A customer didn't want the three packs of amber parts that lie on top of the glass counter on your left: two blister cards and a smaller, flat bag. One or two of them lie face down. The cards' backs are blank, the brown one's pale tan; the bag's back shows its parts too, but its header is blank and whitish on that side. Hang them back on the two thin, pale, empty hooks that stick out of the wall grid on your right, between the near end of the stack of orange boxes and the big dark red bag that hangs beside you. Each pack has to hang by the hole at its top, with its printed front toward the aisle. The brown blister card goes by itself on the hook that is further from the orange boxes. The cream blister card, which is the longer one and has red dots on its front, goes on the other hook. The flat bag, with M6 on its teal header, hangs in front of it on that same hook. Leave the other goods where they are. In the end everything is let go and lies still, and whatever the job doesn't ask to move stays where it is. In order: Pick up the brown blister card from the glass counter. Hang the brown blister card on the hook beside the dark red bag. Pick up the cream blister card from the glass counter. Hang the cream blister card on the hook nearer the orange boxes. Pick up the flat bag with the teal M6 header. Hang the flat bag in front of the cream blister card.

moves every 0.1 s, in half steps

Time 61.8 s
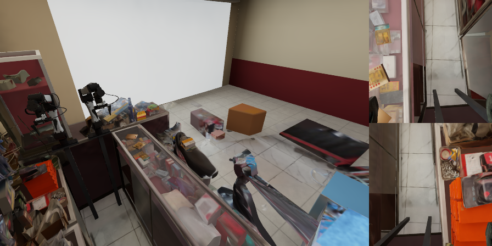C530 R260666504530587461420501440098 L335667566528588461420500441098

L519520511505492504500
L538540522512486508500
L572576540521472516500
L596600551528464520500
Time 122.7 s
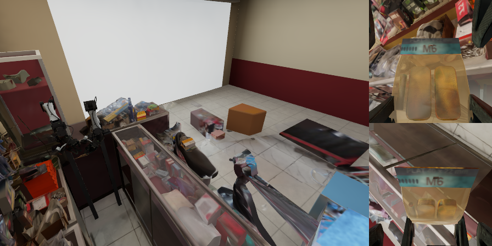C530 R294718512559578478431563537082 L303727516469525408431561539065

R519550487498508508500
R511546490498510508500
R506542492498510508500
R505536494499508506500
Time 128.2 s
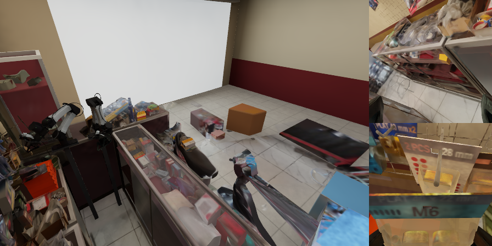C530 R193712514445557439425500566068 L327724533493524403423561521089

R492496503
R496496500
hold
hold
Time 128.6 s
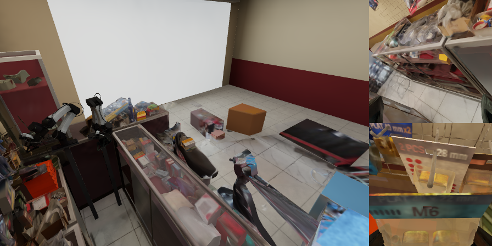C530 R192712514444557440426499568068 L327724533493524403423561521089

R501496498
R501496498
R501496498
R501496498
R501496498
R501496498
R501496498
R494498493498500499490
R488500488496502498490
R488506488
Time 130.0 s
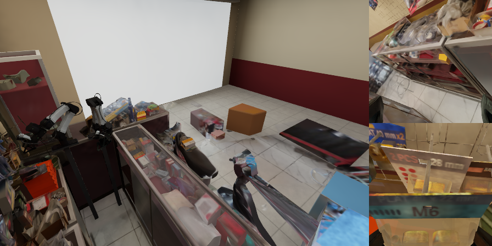C530 R188713512442557441428499570068 L327724533493525403423561521089

R505504494500494496490
R504502495500496496490
R504502495
R504500495
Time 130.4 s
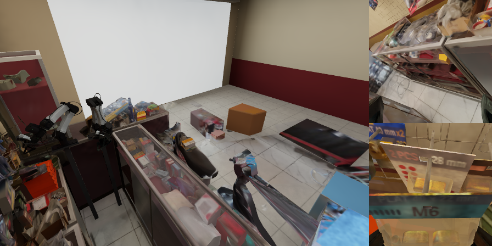C530 R188713512443558441428499569068 L327724533493525403423561521089

R504500495
R504498495
R503498497
R501496498
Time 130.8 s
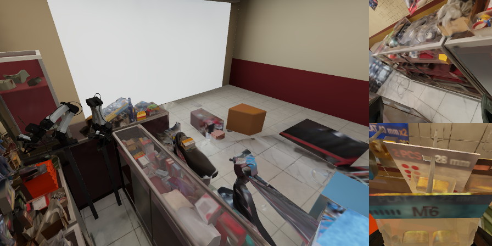C530 R189714512444558440427500568068 L327724533493525403423561521089

R501496498
hold
R500496500
hold
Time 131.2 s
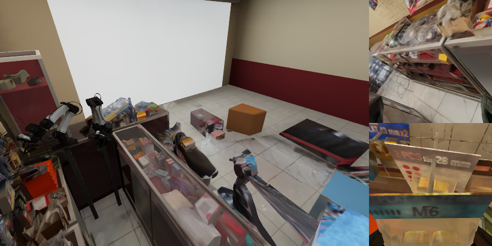C530 R189713511444558440427500568068 L327724533493525403423561521089

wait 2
R497502497
R495504496
R494504495
R492500494
R491502491
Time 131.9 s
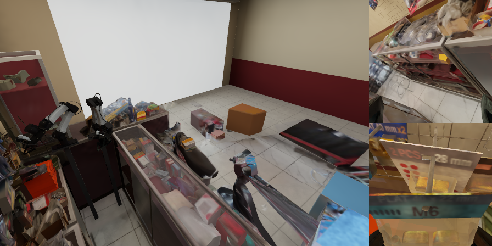C530 R188715511445559441427500569068 L327724533493525403423561521089

R491504491
R494504493
R497502497
hold
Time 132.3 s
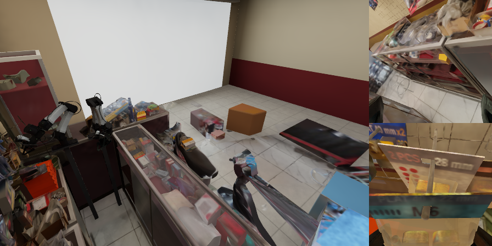C530 R187715510445559441427501569068 L327724533493525403423561521089

hold
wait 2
R492504494497508505490
R487508490493516510490
R483510490489526515490
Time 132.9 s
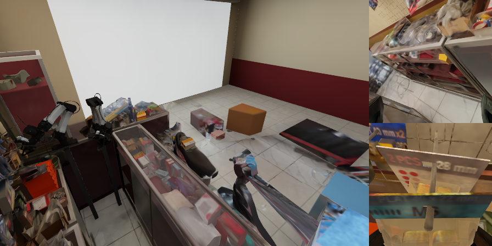C530 R186716508442557442429500570068 L327724533493525403423561521089

R480508495485532517490
R477506498485538517490
R474506499486540520490
R480504504491530516514
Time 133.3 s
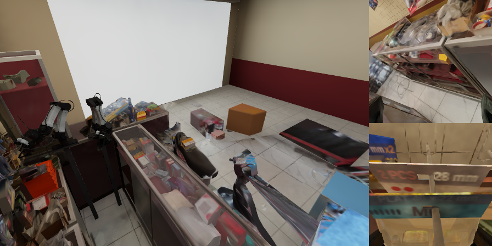C530 R183717505430547447440499580069 L327724533493525403423561521089

R488500512496520509509
R493500515497514505507
R498508514501508503500
R501510512502506501500
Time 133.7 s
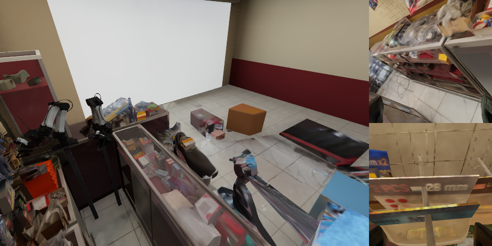C530 R182715505425543450444500583077 L327724533493525403423561521089

R503512512
R504514511
R502514510
R502514510
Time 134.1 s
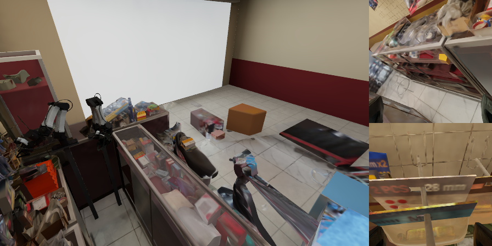C530 R182715505424542450445500584077 L327724533493525403423561521089

R502514510
R501512507
R501504503
hold
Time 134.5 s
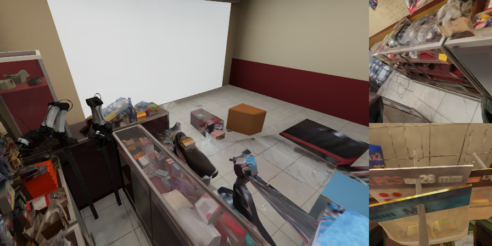C530 R182717506424544452446499584077 L327724533493525403423561521089

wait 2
R515494507500492500500
R526488514500486500500
R548472524497474501500
R566464528496464500500
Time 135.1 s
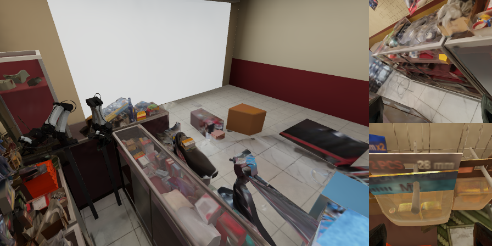C530 R187715512428545448440497580077 L327724533493525403423561521089

R562464522494464499500
R552468511493468501500
R533484500497478501500
R519490493498486499500
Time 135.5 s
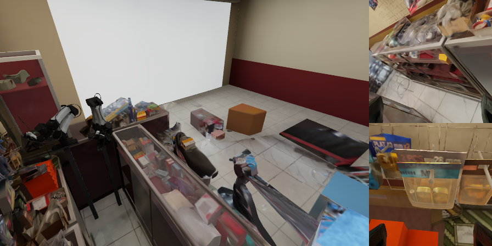C530 R194711515435542437431500572077 L327724533493525403423561521089

R510496492501492498500
R508496493500492500500
R508494493500492500500
R508494493500494500500
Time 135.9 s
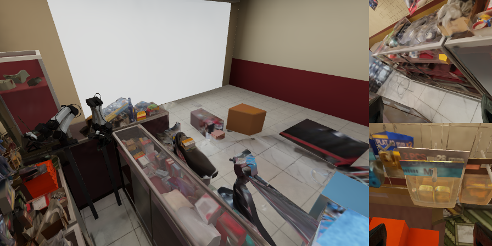C530 R194711515436543436430500571077 L327724533493525403423561521089

R505494494
R504494495
R502494496
R502494496
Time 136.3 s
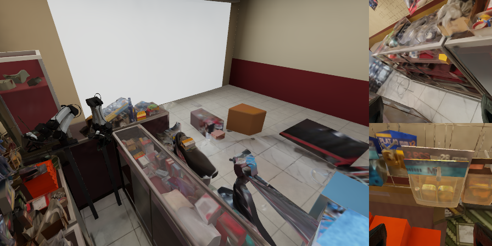C530 R195711514437543436428499570077 L327724533493525403423561521089

R499494497
R499494497
R499492497
R498492499
R498492499
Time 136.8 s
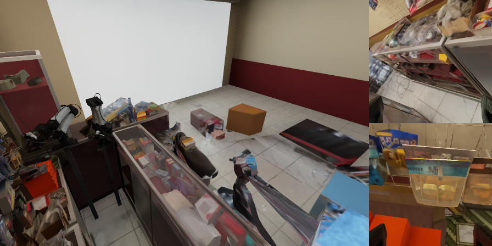C530 R195711514437543436428499570077 L327724533493525403423561521089

R498492499
R498494499
R500496500
hold
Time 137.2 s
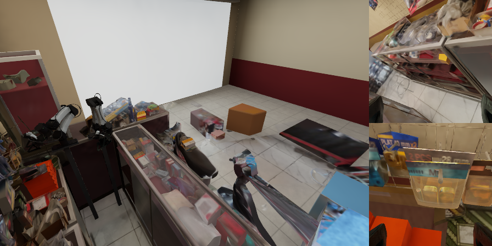C530 R195711514437543435428500570077 L327724533493525403423561521089

hold
hold
hold
hold
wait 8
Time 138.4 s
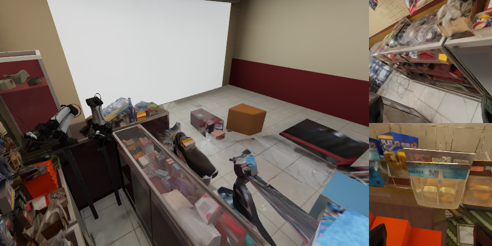C530 R195711514437543435428499570077 L327724533493525403423561521089

done
